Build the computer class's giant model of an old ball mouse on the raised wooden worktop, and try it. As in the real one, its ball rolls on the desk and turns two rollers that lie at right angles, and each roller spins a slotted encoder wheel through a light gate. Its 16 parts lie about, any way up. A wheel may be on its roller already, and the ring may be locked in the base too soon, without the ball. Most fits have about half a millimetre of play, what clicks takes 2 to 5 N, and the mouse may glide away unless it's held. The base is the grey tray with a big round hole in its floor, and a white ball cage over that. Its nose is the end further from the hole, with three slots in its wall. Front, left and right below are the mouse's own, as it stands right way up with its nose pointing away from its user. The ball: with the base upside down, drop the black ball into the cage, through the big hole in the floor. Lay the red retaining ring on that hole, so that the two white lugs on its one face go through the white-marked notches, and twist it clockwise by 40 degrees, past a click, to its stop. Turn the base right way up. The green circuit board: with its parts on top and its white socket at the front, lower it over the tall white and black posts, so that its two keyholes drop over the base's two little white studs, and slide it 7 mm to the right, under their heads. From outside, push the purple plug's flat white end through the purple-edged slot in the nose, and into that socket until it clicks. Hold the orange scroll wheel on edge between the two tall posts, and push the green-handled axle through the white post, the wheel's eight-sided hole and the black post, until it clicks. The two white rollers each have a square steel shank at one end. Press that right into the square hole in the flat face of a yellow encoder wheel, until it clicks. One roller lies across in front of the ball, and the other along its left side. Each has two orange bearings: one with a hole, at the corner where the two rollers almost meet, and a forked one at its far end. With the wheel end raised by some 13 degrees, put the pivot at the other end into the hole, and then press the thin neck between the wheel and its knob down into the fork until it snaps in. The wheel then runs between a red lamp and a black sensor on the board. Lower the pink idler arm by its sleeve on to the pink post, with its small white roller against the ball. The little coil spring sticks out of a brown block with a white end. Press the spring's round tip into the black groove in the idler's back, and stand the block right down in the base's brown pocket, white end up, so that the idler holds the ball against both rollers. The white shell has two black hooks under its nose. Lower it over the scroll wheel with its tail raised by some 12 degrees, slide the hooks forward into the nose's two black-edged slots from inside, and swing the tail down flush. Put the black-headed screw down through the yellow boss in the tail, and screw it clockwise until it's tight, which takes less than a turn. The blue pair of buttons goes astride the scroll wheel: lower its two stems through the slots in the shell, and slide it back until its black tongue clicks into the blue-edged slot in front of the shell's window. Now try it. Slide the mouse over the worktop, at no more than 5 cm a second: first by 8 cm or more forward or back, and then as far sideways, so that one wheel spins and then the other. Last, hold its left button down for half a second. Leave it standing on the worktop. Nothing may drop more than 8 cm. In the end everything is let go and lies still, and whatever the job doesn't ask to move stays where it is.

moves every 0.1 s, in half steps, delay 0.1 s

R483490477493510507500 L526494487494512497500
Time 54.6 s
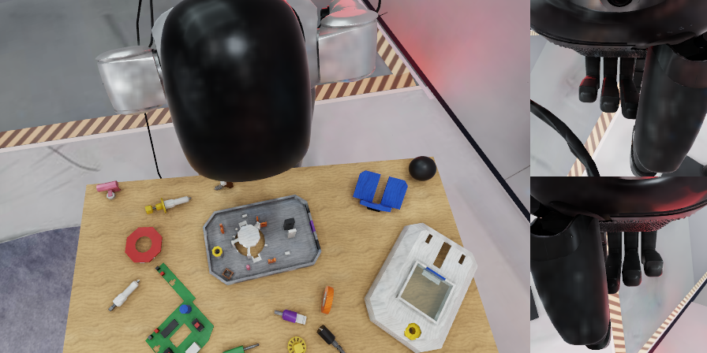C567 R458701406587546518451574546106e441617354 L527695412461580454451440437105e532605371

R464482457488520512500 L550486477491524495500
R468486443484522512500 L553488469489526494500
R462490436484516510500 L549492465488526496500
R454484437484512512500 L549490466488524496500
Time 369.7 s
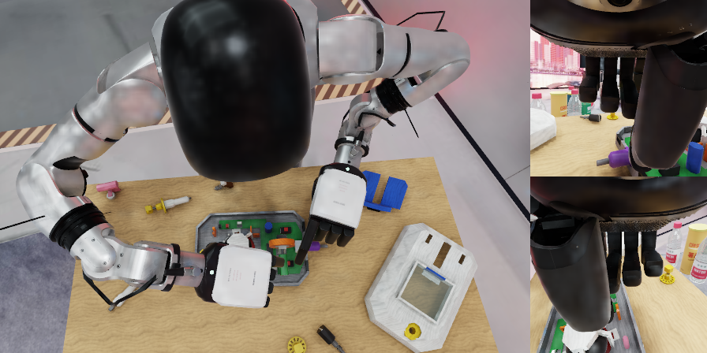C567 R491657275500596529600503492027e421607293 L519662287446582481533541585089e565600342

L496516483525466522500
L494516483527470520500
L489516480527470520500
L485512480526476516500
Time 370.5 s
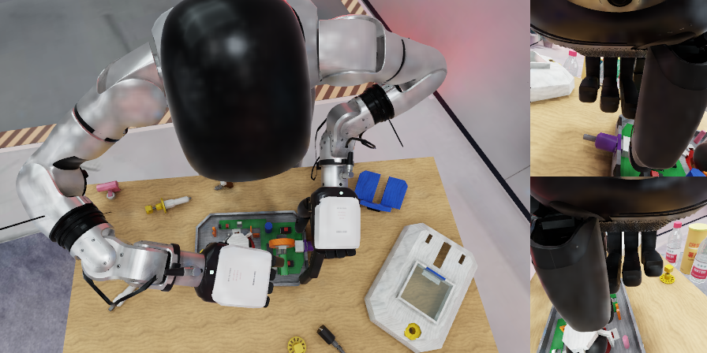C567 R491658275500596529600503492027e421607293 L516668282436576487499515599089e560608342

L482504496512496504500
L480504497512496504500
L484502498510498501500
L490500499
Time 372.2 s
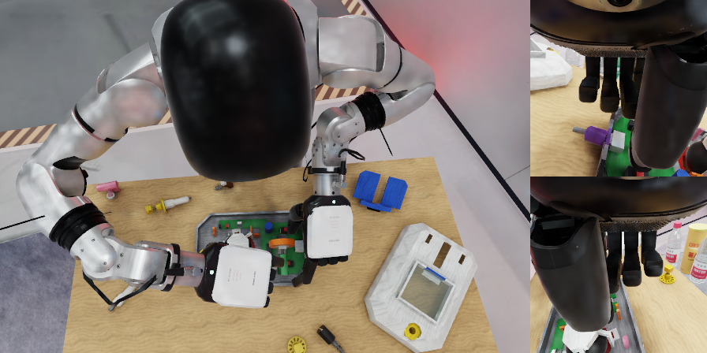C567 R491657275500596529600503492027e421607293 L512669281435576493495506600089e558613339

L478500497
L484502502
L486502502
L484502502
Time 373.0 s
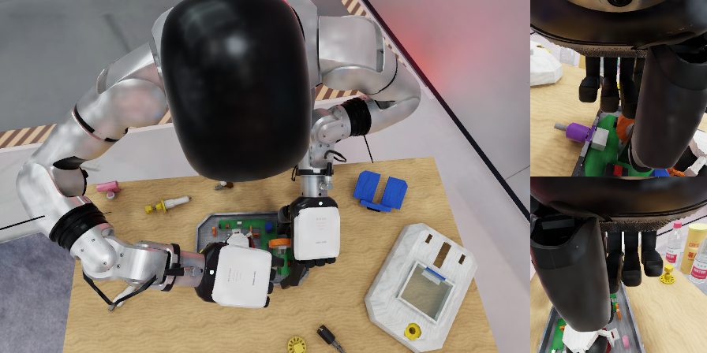C567 R491657275500596529600503492027e421607293 L506669280435576492495506600089e553617337

L500500502500502500486
L500500500500502500492
hold
hold
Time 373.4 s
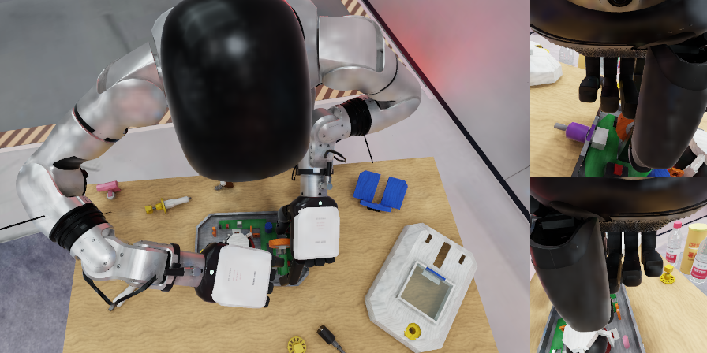C567 R491657275500596529600503492027e421607293 L506669280435576493496506600082e554617337

hold
L502500500500500500483
L500500500500500500483
L500500500500500500490
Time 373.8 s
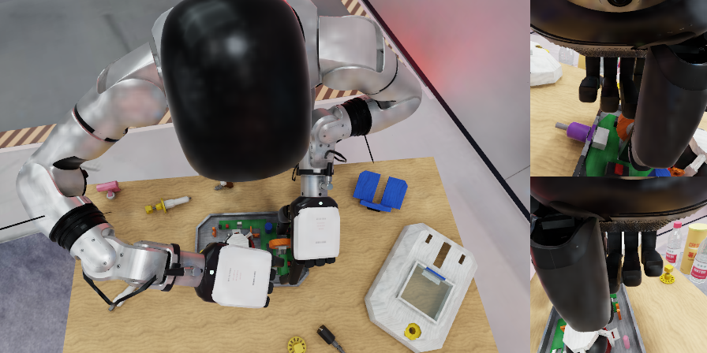C567 R491657275500596529600503492027e421607293 L506669280435576493496506600077e554617337

L500502502500500500490
L500500500500500500490
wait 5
L500500502500496500490
L500498500500492500490
L500498500500500500490
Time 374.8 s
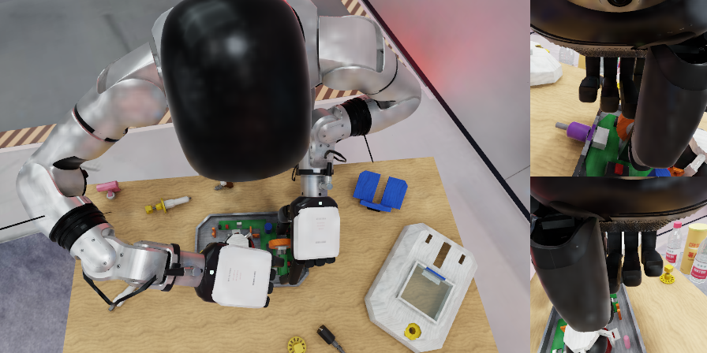C567 R491657275500596529600503492027e421607293 L506669280435576492495506600077e554617337

L502498500500512498490
L500500500500512500490
L498504502502506500490
L496504501502494502490
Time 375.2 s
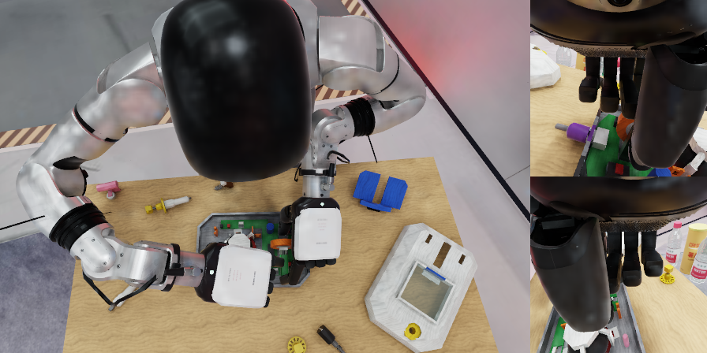C567 R491657275500596529600503492027e421607293 L507669280436577494499506600076e555616337

L497504504502486502490
L499502504500490500490e481512518
L501502504500502498490e496500512
L503502505502506498490
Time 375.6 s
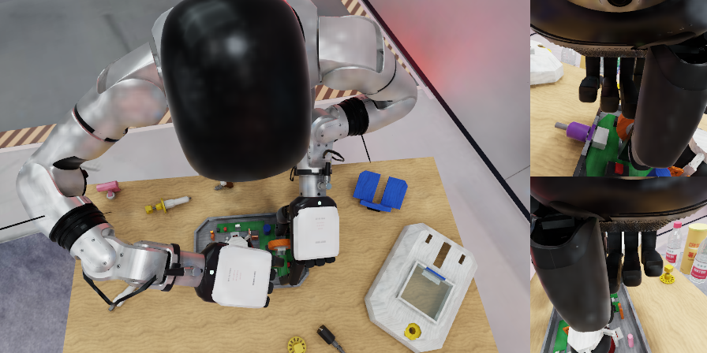C567 R491657275500596529600503492027e421607293 L506669280435576491494506600076e552618338

hold
hold
hold
L499502504
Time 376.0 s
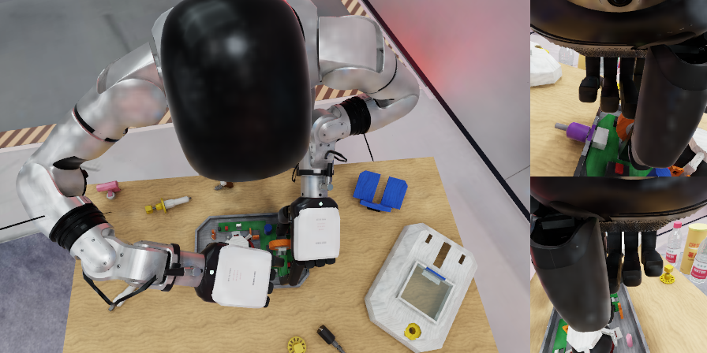C567 R491657275500596529600503492027e421607293 L506669280435576493496506600076e553617338

L499502504
hold
hold
hold
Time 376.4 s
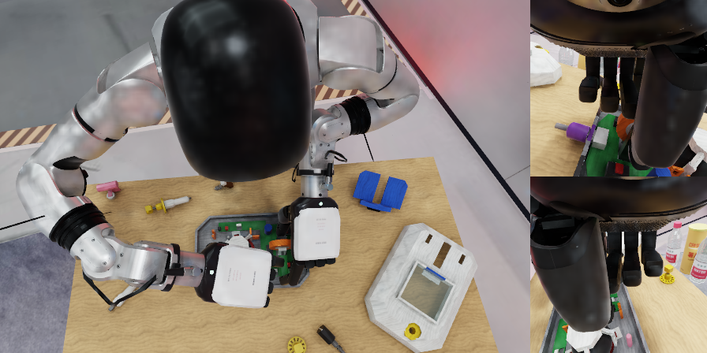C567 R491657275500596529600503492027e421607293 L506669280435576493496506600076e553617339

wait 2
L500500502500496500490
L500500502500492500490
L500500502500500500490
L500500500500512500490
L500502500500514500490
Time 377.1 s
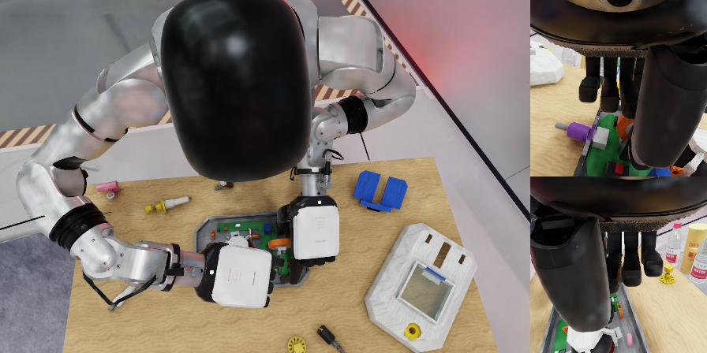C567 R491657275500596529600503492027e421607293 L506669280436576492495506600076e552618339

L498504498500508500490
L498504500500494500490
L498504500502484500490
L502502500502490500490
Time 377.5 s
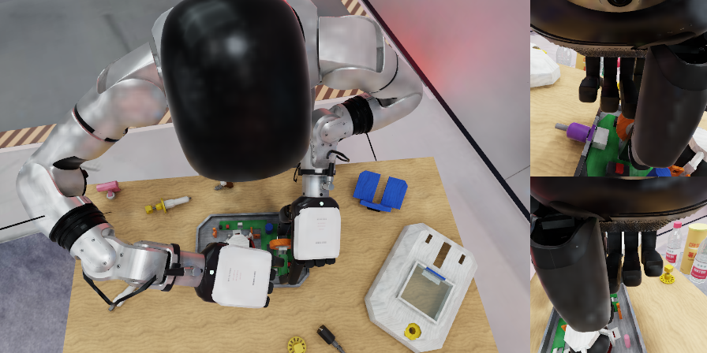C567 R491657275500596529600503492027e421607293 L506669280435576493497506600074e554617339

L504500499500502498476
L505498497498506498482
L503498496498502500482
L501498496498500500482
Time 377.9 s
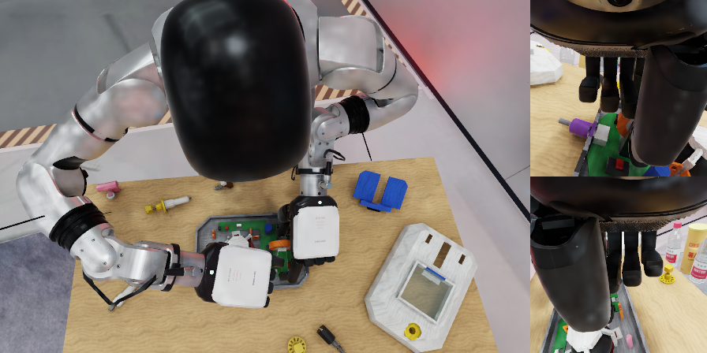C567 R491657275500596529600503492027e421607293 L506669281436576493496505600068e553618339

L501500496
L501500494
L501498494
L501500496
hold
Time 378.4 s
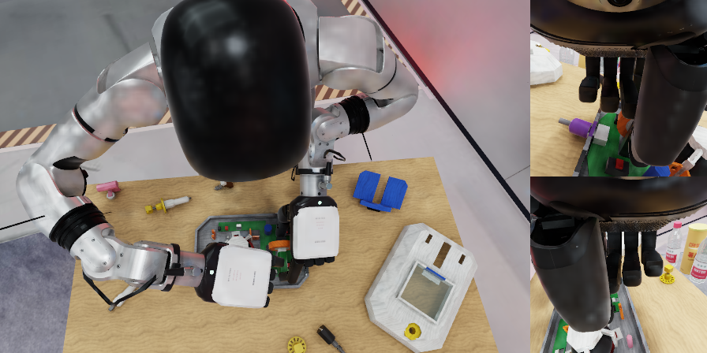C567 R491657275500596529600503492028e421607293 L506669281435576493496506600068e553618339

L503498496
hold
R502484502502500486500
R506466503504498470500
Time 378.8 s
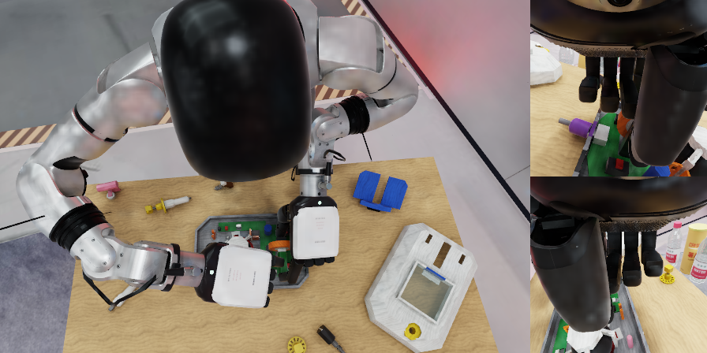C567 R491657275500596529600502492028e421607293 L506669281435576493496506600068e553618339

R507450505506500456500
R510444503507504452500
R507446505507508452505
R508444503509512453505
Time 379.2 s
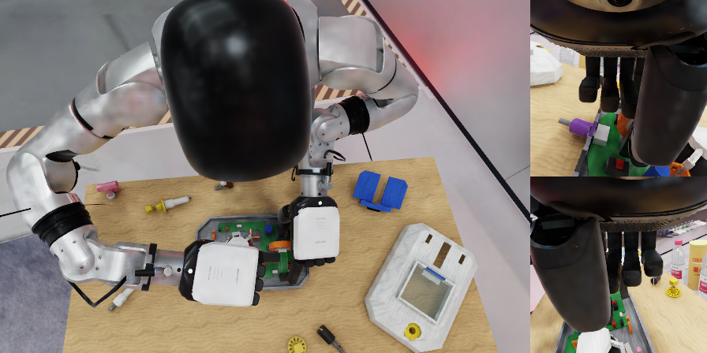C567 R491651276521592533598481490028e418605297 L506669280436576493496506600068e553618339

R499452504510518457505 L503498506500494500490
R494460503511522461505 L508498515500486500490
R485468504513526467506 L511500522500480500490
R481474505514528470505 L509500523500480500490
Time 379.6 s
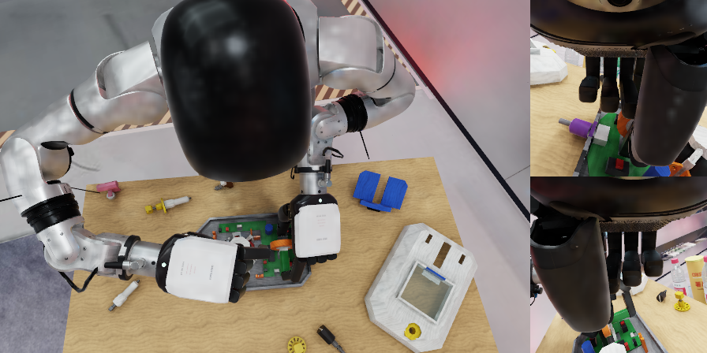C567 R490645278546581537588460476028e415604303 L507669282436576490491506599068e551618341

R471486508515532476506 L507500523500480500490
R466492511515536478505 L509500525500480500490
R456504514516538486505 L506500517500488500490e477500535
R450510513515538492505 L501500508e486498524
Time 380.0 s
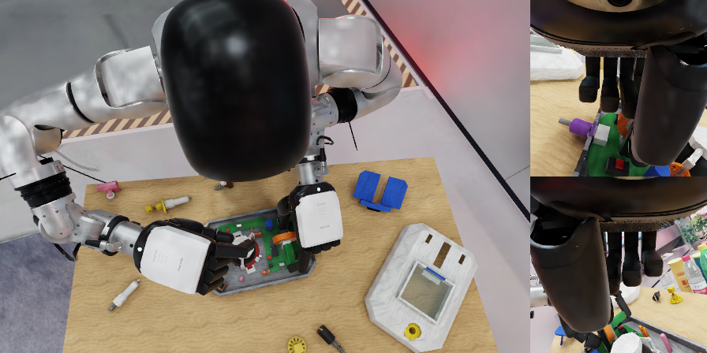C567 R484645282564569535575453454029e411601311 L509669285438576482478506597068e547619346

R443518518513538496505
R438524522514538500505 L498500502
R457518516508526501505 L497500504
R455522518509522505505 L497500504
